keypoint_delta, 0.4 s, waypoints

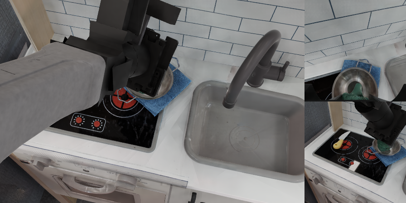R -15 530 340, 33 74 59, 88 0 -48, 48. Camera 597, 0 88 48, 100 0 0

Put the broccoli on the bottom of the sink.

R615480387517520470496521459
